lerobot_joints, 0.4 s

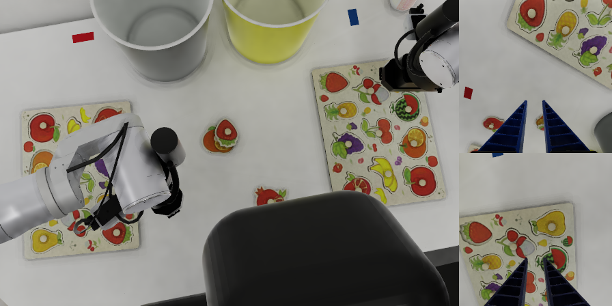R joints -50 -72 62 -87 -78 56 -52, 391 -360 55, 19 4 -98, -16 -98 -7, 25. L joints -54 51 -61 -120 61 88 -103, 280 118 99, 0 0 -100, 91 42 0, 25. Camera 104 31 1112, 21 -4 -98, -20 -98 0
{"right_j1.pos": -49.7, "right_j2.pos": -71.6, "right_j3.pos": 61.8, "right_j4.pos": -86.6, "right_j5.pos": -78.2, "right_j6.pos": 56.5, "right_j7.pos": -52.1, "right_grip.pos": 24, "left_j1.pos": -54.4, "left_j2.pos": 50.7, "left_j3.pos": -61.0, "left_j4.pos": -120.1, "left_j5.pos": 61.5, "left_j6.pos": 87.6, "left_j7.pos": -103.1, "left_grip.pos": 24}

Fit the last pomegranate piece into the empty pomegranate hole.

{"right_j1.pos": -48.6, "right_j2.pos": -74.5, "right_j3.pos": 62.4, "right_j4.pos": -98.9, "right_j5.pos": -73.9, "right_j6.pos": 58.6, "right_j7.pos": -36.5, "right_grip.pos": 25, "left_j1.pos": -56.7, "left_j2.pos": 38.8, "left_j3.pos": -64.3, "left_j4.pos": -117.1, "left_j5.pos": 57.3, "left_j6.pos": 91.1, "left_j7.pos": -108.8, "left_grip.pos": 24}
